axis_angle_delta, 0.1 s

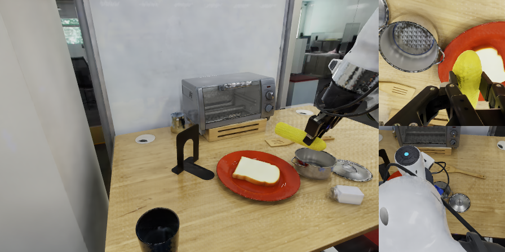R 423 -46 163, 30 -8 -95, 23 97 -1, 33. Camera 306 533 433, 66 -63 -41, -70 -72 -3

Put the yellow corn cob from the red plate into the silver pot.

position: -3.8 -5.5 1.5; rotation: 0.75 0.38 0.54 1.2; gripper: 0.0
